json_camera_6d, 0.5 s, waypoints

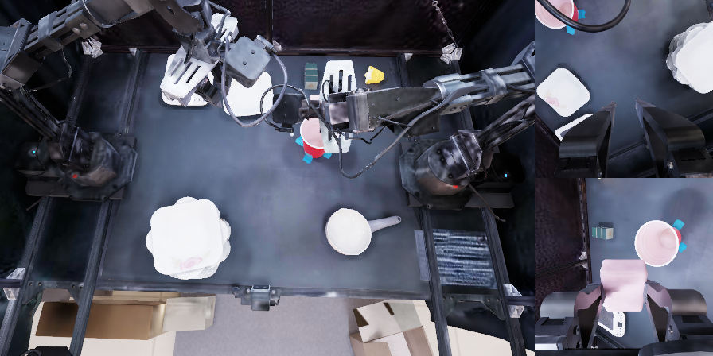R 120 -144 608, -2 -26 96, 1 96 26, 35. L -82 -142 532, 17 38 91, -48 84 -26, 20. Camera 805, -1 -35 -94
{"right": {"position": [0.120, -0.144, 0.608], "rotation": [1.000, -0.016, 0.021, 0.010, 0.965, 0.263], "gripper": 0.035}, "left": {"position": [-0.082, -0.142, 0.532], "rotation": [0.861, 0.387, -0.330, -0.477, 0.839, -0.262], "gripper": 0.020}}

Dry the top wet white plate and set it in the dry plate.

{"right": {"position": [0.100, -0.063, 0.567], "rotation": [0.915, 0.234, 0.330, -0.380, 0.774, 0.506], "gripper": 0.000}, "left": {"position": [-0.084, -0.124, 0.545], "rotation": [0.860, 0.418, -0.293, -0.505, 0.784, -0.361], "gripper": 0.019}}
